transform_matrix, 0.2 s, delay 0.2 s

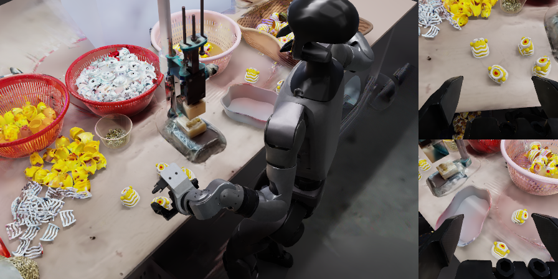R 168 -342 208, 69 41 -60, 45 -89 -8, 81. L 230 278 120, 75 -29 -59, -34 -94 3, 81. Camera -149 805 1004, 31 -61 -73, -90 -44 0
right matrix: 0.564 0.454 0.690 0.168 0.219 -0.887 0.406 -0.342 0.796 -0.078 -0.600 0.208; gripper: 0.081
left matrix: 0.564 -0.344 0.751 0.230 -0.184 -0.939 -0.292 0.278 0.805 0.027 -0.592 0.120; gripper: 0.081

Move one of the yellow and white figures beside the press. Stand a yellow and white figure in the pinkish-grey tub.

right matrix: 0.691 0.319 0.649 0.162 0.185 -0.946 0.267 -0.347 0.699 -0.064 -0.712 0.166; gripper: 0.063
left matrix: 0.532 -0.619 0.577 0.237 -0.396 -0.785 -0.477 0.254 0.748 0.025 -0.663 0.109; gripper: 0.063
